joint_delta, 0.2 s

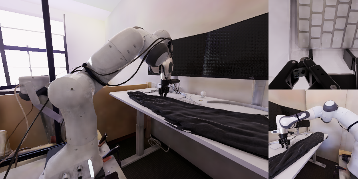R joints -23 48 55 -83 -37 114 -64, 685 212 9, -1 7 -100, -98 -18 -1, 60. Camera -40 -444 242, 53 83 -17, 84 -54 0

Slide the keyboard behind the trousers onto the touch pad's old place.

R450472511446494523471500
